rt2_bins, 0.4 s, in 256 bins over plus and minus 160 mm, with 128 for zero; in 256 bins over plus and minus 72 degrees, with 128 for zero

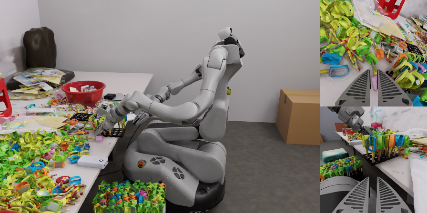R 261 22 17, 35 85 -40, 93 -38 0, 18. L 392 330 71, 73 -16 -67, 10 -94 34, 19. Base. Camera -431 1804 829, 27 -90 -34, -96 -28 0

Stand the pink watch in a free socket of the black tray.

0 128 128 128 128 128 128 213 131 126 123 129 128 128 212 128 128 128
